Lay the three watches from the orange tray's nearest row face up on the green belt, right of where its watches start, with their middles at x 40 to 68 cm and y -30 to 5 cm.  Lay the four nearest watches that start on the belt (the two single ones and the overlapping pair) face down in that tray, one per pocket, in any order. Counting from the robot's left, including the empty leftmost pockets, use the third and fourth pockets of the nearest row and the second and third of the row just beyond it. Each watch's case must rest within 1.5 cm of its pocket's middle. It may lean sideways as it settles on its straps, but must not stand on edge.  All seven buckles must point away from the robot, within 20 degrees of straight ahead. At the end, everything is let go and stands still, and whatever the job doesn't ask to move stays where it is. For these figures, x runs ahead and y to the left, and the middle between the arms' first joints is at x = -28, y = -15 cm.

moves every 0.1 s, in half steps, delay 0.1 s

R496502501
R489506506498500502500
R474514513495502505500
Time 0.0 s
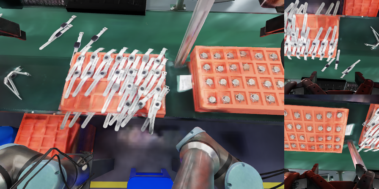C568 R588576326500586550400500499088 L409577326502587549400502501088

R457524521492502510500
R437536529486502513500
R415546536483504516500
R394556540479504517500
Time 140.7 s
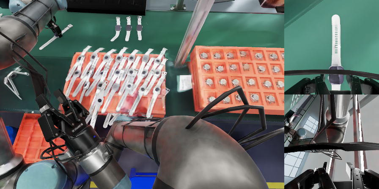C568 R440583286446457572481423440048 L366677428500600501423500564052

hold
hold
L500496502500498500460
L500496502500498500460
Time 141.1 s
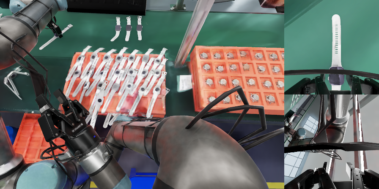C568 R440583286446457572481423440048 L366677428500600500423500564052

L500496500500500500460
hold
L502500500500500500460
L500500500500500500466
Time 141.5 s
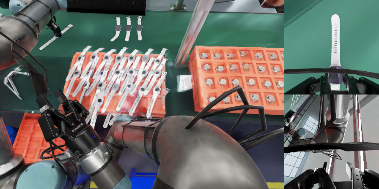C568 R440583286446457572481423440048 L366677428500600500423500563035

L500500500500500500466
L500500500500500500466
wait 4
L502478498
L503456495500500498490
L520426469496502491490
L536398446493504485490
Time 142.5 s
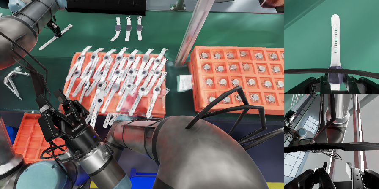C568 R440583286446457572481423440048 L366675427501600500423501563035

L554386415489506478490
L568384392486506472490
L577382376485506466490
L562410402489504474490
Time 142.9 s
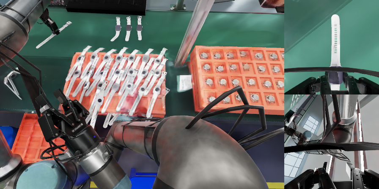C568 R440583286446457572481423440048 L373661417510599495425511565035

L565410397488506472490
L568408394488506472490
L574400383485506468490
L582392373485506466490
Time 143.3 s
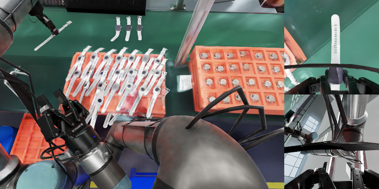C568 R440583286446457572481423440048 L382649403524596488429525566035

L563416399488506472490
L565414397488506472490
L568410392488506470490
L574400381485506468490
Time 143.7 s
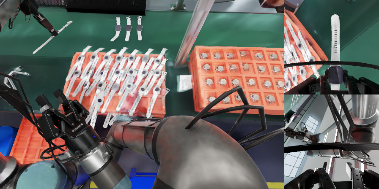C568 R440583286446457572481423440048 L389640391534593483434536566035

L580392371485506466490
L563414399489506474490
L565412397488506472490
L568410392488506472490
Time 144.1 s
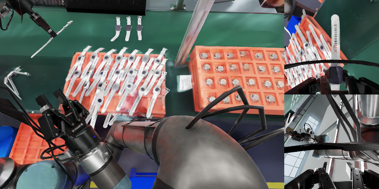C568 R440583286446457572481423440048 L398628378544586477441548565035

L576402382485506468490
L582394373485506466490
L565416399489506474490
L567414397488506472490
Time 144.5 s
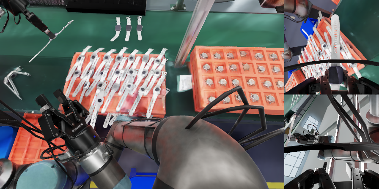C568 R440583286446457572481423440048 L407617364555578470449559563035

L568410394486506470490
L574400383485506468490
L580392373485506464490
L563416399489506474490
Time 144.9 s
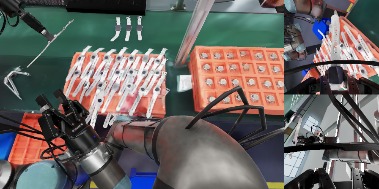C568 R440583286446457572481423440048 L416605349564568464460569560035

L565414397488506472490
L568410392486506472490
L576402382485506468490
L582392373485506466490
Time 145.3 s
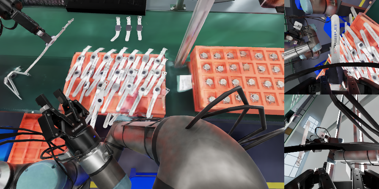C568 R440583286446457572481423440048 L423596338570559459469576557035

L563416399489506474490
L565414397488506472490
L566410393488506470490
L574402383485506468490
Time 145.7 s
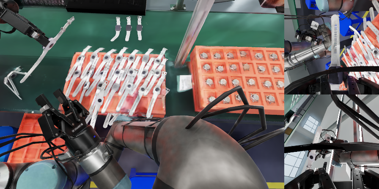C568 R440583286446457572481423440048 L432585325575548454480582553035

L571406388486506470490
L565414397486506472490
L546438427492504479490
L529460453495502487490
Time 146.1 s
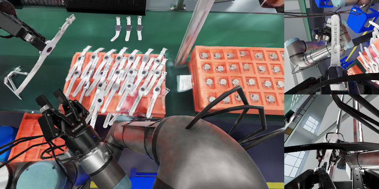C568 R440583286446457572481423440048 L440574312579535450492587549035

L515478474496502493490
L507488486
L505494493
L501498496
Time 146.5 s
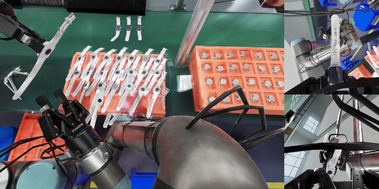C568 R440583286446457572481423440048 L442571309580532449495588547035

L502498498
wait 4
R495498503496498501500
R478490515491488506500
R459478527484478513500
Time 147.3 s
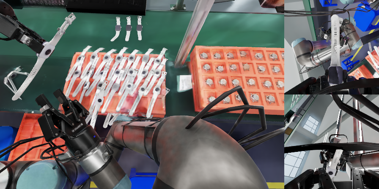C568 R440583286446457573481422440048 L442571308580532449495588547035

R441468541478466521500
R431462551470458524500
R433464552468458525500
R446470544471464520500
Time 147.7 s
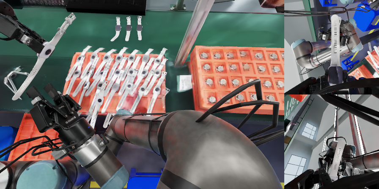C568 R432579292438460568498415448048 L442571308580532449495588547035

R464478532480474514500
R477486519487484509500
R488492511493492506500
R495494505
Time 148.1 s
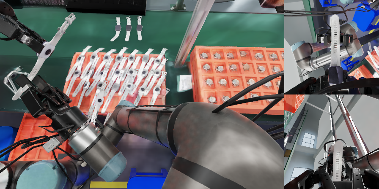C568 R429577295435461565506412454048 L442571308580532449495588547035

R498496502
hold
R500498500500500500460
R500498500500500500460
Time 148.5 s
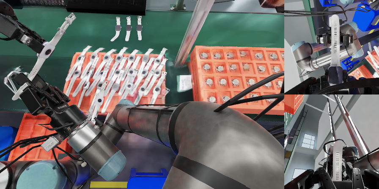C568 R428577295435461565507411454048 L442571308580532449495588547035

R500498500502500500460
hold
R500500500502500500465
R500500500500500500478
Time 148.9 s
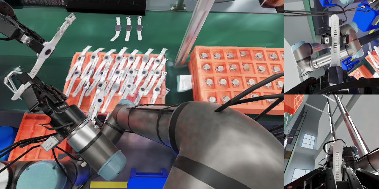C568 R428577295434461565507411454021 L442571308580532449495588547035

R502500500500500500479
R502500500500500500479 L500500502502500500524
L500500502502500500524
L496498503502500500524
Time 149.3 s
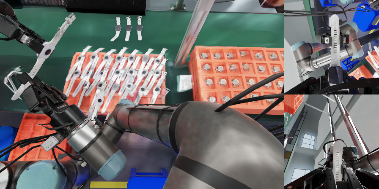C568 R428577295434461565507412454021 L442571308580532449495588547036

L495498505502500500524
L468476521500500500522
L442456538500500500507
L428444547
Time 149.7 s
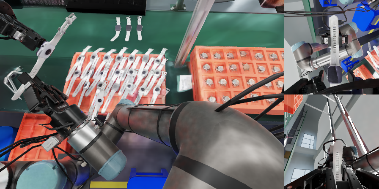C568 R429577295435461565507412454021 L440570310580532449495588548059

L421438551
L439452539
L458466525
L477480515
